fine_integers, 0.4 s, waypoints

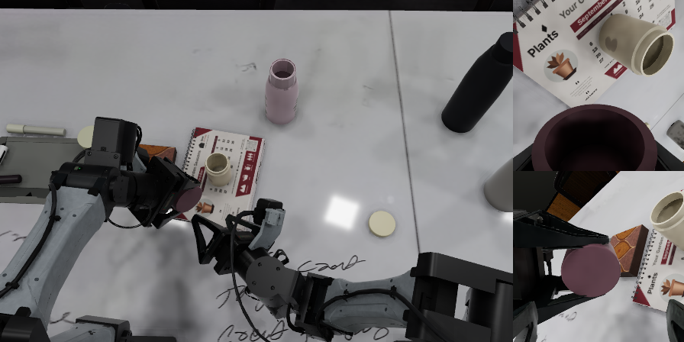R 209 119 136, 74 64 -19, 28 -56 -77, 84. L 264 178 121, 26 -52 -82, 65 -53 54, 55. Camera -47 33 900, 42 2 -91, 2 -100 -1
20950,11854,13620,-18930,1877,-10756,8410,26361,17813,12092,23184,10012,514,5528

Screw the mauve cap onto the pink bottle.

20990,12026,13872,-18845,1957,-10841,8386,26797,17268,12763,23038,9522,698,1418
